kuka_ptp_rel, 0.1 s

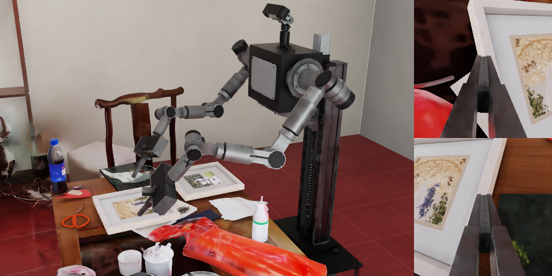R joints 142 -106 -93 -44 12 53 -4, 638 -12 90, 62 43 -66, 32 -90 -29, 0. L joints -131 -84 107 -64 -32 67 -6, 681 300 90, 49 -38 -78, -18 -92 34, 0. Camera 944 1676 864, -32 -88 -34, -94 34 0

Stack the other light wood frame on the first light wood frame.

R: PTP_REL {A1 0.14, A2 0.08, A3 0.04, A4 0.24, A5 0.01, A6 -0.15, A7 -0.05}
L: PTP_REL {A1 -0.01, A2 -0.01, A3 0.02, A4 0.21, A5 0.07, A6 -0.15, A7 0.02}
